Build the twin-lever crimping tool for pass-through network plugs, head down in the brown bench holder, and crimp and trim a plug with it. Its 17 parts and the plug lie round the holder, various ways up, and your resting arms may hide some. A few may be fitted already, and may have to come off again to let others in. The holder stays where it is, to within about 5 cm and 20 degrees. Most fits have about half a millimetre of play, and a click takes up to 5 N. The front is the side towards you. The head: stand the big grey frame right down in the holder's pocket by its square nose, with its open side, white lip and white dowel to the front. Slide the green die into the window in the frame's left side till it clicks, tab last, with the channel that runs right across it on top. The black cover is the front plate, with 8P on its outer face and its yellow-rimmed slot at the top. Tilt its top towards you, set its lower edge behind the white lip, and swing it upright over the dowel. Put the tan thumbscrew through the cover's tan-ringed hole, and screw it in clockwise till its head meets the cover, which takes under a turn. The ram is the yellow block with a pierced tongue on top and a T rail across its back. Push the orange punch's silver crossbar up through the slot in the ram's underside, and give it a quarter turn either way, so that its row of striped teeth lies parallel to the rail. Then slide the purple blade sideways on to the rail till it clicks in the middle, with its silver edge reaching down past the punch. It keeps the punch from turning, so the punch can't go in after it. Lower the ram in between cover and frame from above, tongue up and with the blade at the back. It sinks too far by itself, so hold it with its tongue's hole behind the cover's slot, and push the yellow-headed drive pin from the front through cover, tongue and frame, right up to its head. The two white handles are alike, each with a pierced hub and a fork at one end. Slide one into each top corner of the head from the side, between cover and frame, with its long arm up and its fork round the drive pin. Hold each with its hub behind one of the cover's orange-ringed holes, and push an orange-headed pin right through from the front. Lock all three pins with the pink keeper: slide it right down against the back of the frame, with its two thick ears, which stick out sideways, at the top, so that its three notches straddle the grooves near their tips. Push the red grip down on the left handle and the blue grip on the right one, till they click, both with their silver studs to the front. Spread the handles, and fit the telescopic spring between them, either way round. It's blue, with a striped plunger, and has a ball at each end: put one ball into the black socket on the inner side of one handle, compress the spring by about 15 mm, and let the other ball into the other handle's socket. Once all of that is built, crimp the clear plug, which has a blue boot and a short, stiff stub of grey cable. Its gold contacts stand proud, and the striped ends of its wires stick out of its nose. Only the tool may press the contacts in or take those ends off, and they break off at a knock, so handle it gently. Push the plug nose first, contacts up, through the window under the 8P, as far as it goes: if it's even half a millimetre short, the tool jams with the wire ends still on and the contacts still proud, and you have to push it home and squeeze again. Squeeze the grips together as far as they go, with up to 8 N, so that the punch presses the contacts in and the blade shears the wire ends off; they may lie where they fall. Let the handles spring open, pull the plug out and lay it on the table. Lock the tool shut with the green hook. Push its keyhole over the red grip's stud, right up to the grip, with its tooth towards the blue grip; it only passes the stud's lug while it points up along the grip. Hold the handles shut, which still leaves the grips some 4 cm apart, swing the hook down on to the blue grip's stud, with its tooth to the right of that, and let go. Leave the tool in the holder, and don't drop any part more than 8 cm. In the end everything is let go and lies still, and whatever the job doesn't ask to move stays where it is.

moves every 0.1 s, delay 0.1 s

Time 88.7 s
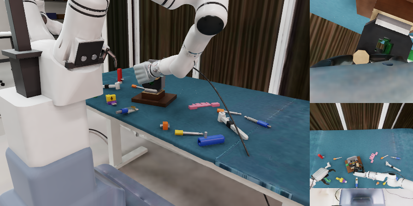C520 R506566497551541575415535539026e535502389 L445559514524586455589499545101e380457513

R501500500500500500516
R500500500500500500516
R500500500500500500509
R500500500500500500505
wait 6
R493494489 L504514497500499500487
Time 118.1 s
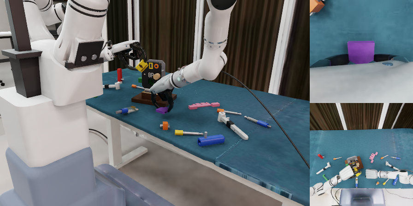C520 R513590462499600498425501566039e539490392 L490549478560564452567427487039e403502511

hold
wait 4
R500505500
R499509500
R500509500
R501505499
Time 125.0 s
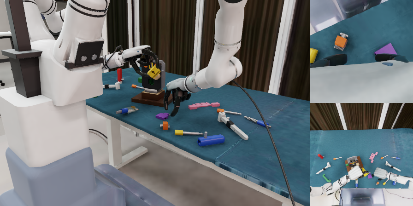C520 R517586446451587491469492595046e541488376 L501553468560563452567427488039e411508506

R506502485495513511500
R505502491497507505500
R503502492498506505494
R502501492497508507494
R504503490497508507500
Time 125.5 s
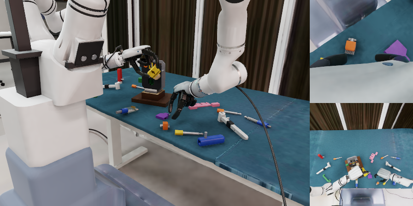C520 R518586441438578495486495599045e540488372 L501553468560563452567427488039e411508506

R502501494498504504500
R502501495498504503500
R502501494498506505500
R504502491498507505500
R503502491498506505500
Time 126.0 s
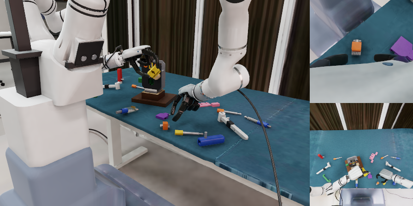C520 R519586438431572499497499600043e540489370 L501553468560563452567427488039e411508506

R502501495498504504500
R502501498
hold
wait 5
R494506500
R488511500
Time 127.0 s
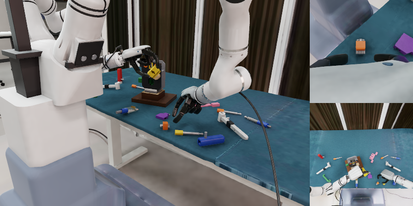C520 R520587436428569501501501600043e540489369 L501553468560563452567427488039e411508506

R485513500
R487510501
R492506501
R494505500
R494505500
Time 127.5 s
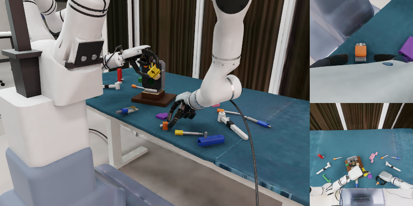C520 R515592436428569500501501600043e539493368 L501553468560563452567427488039e411508506

R495504500
R495504501
R494505501
R493506500
R496503500500500500460
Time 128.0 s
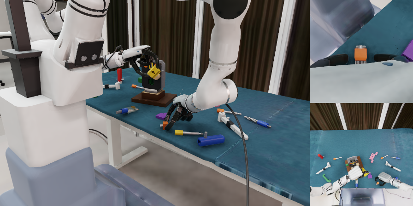C520 R513594436428569500501501600043e538496368 L501553468560563452567427488039e411508506

R498501501500500500460
R499500501501500500487
R499500501501500500487
R498500500500500500487
hold
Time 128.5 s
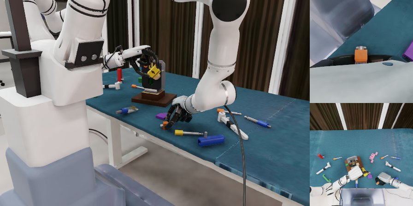C520 R512595436428570501501500600018e538496368 L501553468560563452567427488039e411508506

hold
hold
hold
R501487500 L510500495493500505490
R501473500 L519500491487501510490
R505472502501501500490 L524497488485501511490
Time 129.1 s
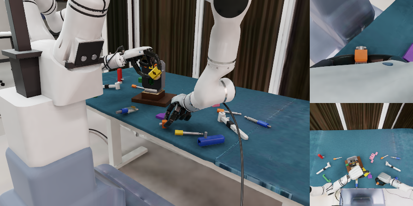C520 R512591436428569500501501600018e538494367 L504554467557563447571430493039e412507506

R508478503 L524497489485500510490
R517481507502504498490 L522498489486500509490
R525480512503507497490 L521498489487501509490
R521486508502506499490 L515498491490501506490
R521486508503505499490 L513498493492500505490
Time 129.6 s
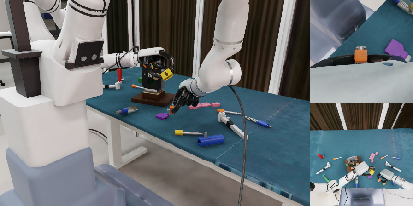C520 R519580439430571507508497600018e540485364 L514553461545557431582444508039e419504505

R526484510503506498490 L514499493491500506490
R531481512504508497490 L516498492490500506490
R520488508502506498490 L511498495494500504490
R519488506502505499490 L505498498
R524484508503506498490 L502498500
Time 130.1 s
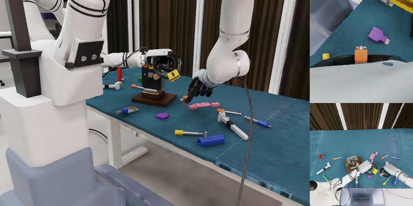C520 R531573444433572518518492598018e540481362 L519554458540551424587453514039e423503503

R532481509504508497490 L502497500
R520487506502506499490 L502497500
R520488504502506499490 L501498500
R526484505502507498490
R532481506503509497490
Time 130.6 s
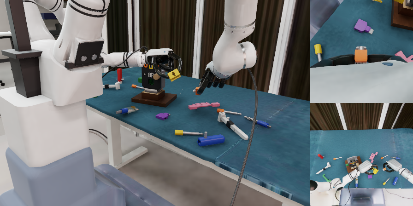C520 R543566447438573529528486595018e539478360 L520553458540551424587453515039e423503503

R521487504502506498490
R519488503502506499490
R525484504502507499490
R531481505503509498490
R521488503502506498490
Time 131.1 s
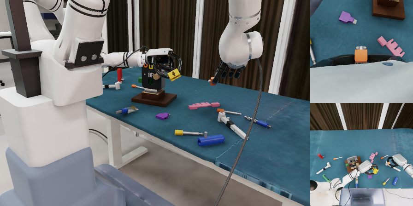C520 R556557450446574540540481590018e539475359 L520553458541551424587453515039e423503503

R520488502502506499490
R526484503502507498490
R532480505503509498490
R521487503502506499490
R521488502501506499490
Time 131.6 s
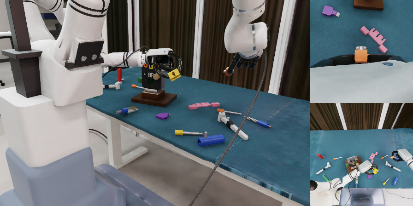C520 R569550452454574549550476583018e539472358 L520553458541551424587453515039e423503503

R527485502502508498490
R532481503503510498490
R521488502502507499490e501495504
R521488500501508499490e501494504
R527485501502510499490
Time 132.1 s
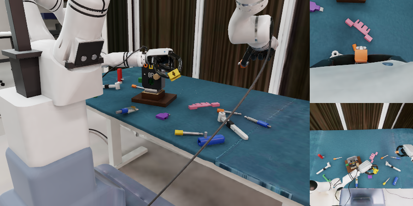C520 R581543453463574557560472575018e539471358 L520553458541551424587453515039e423503503

R531481501503512500490
R520489500501507500490
R519488499502508500490
R526487497502512500490
R528484497503513501490
